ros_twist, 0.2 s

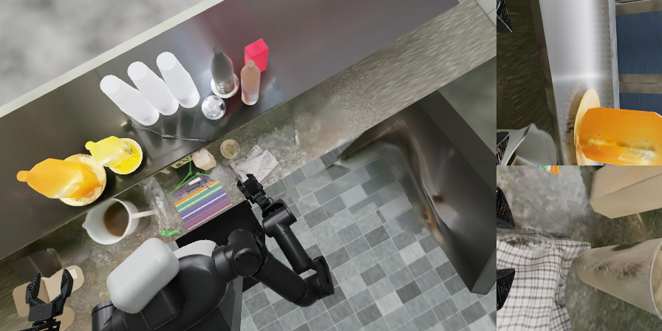R 225 -345 43, 66 8 -74, 12 -99 0, 40. L 274 447 315, 90 -35 -26, -36 -93 0, 92. Camera 146 -326 1254, 10 -6 -99, -50 -86 0

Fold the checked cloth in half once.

right_twist: {linear: {x: 0.005, y: -0.002, z: -0.017}, angular: {x: 0.00, y: 0.00, z: 0.00}}
right_gripper: {position: 0.040}
left_twist: {linear: {x: 0.000, y: 0.000, z: 0.000}, angular: {x: 0.00, y: 0.00, z: 0.00}}
left_gripper: {position: 0.092}
